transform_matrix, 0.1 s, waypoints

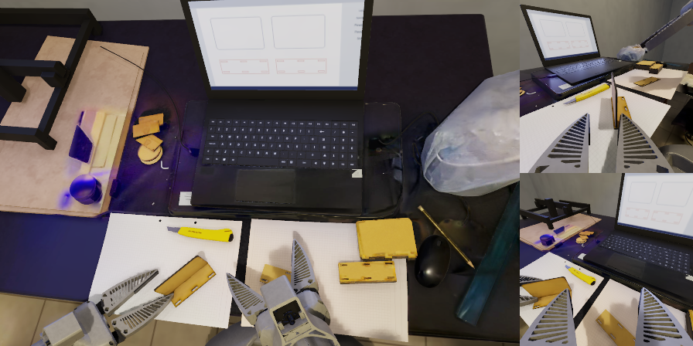R 509 21 125, 66 47 -59, 57 -82 -3, 115. L 456 242 19, 69 -64 -33, -69 -72 -5, 50. Camera 377 -95 812, 39 20 -90, 15 -98 -15
right matrix: 0.499 0.565 0.657 0.509 0.317 -0.825 0.469 0.021 0.807 -0.025 -0.591 0.125; gripper: 0.115
left matrix: 0.204 -0.690 0.694 0.456 -0.263 -0.722 -0.640 0.242 0.943 -0.052 -0.329 0.019; gripper: 0.050

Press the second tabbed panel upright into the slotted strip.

right matrix: 0.625 0.493 0.605 0.538 0.351 -0.870 0.347 -0.035 0.697 -0.005 -0.717 0.155
left matrix: 0.217 -0.681 0.699 0.454 -0.260 -0.730 -0.631 0.242 0.941 -0.045 -0.336 0.015
